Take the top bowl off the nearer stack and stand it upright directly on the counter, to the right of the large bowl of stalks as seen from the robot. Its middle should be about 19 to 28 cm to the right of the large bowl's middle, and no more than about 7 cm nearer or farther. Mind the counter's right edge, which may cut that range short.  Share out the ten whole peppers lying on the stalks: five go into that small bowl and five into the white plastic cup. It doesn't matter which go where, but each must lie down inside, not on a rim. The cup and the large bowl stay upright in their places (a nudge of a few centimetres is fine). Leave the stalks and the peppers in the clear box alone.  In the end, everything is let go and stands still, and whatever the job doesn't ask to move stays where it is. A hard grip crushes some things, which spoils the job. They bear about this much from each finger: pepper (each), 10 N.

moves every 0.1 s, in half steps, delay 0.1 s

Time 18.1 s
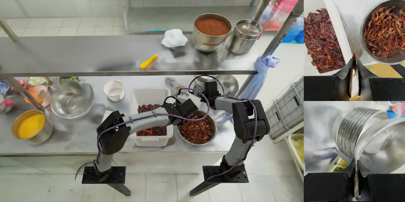C558 R589730403525569567539429559003 L529718358514580558595506469008

R492444498526514493498 L462438525517490485500
R490452500523512497498 L485436523519494486500
R487456501519510498498 L498442520517496487500
R486458499518510500498 L496448518514496491500
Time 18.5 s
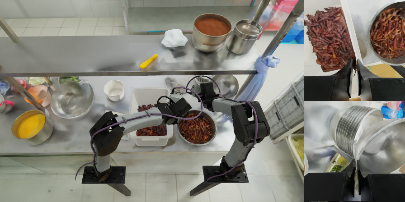C558 R586727401530566569539426554003 L525717359514579560596504472008

R486460499516508499498 L495448515514496491500
R485460501516508501498 L495450515514496491500
R485460501516506501498 L495454513514496493500
R485460503516506501498 L496466511509498494500
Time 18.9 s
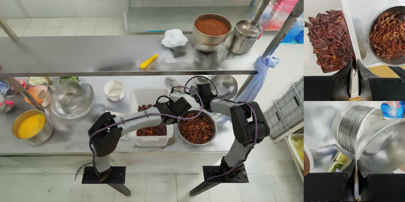C558 R584727399532566568540426554003 L525712361516576563596502473008

R485460505516506501498 L496486507
R490460508516504501498 L497500504
R494460511516504501498 L500504500
R497458514518504500498 L500506498
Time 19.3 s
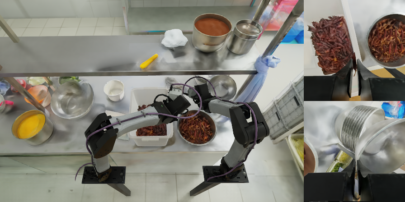C558 R583727398532566567540426554003 L524710362516574565596502474008

R499458516518504500498 L500506498
R497458516518502500498 L500504498
R497460516518502502498
R497464516516502501498
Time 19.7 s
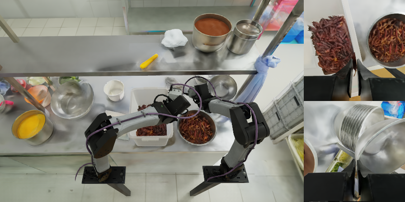C558 R583725398533565569540425552003 L524710362516574565596502474008

R497476516512502500498
R497486514508500502498
R496492509506500501498
R496494507
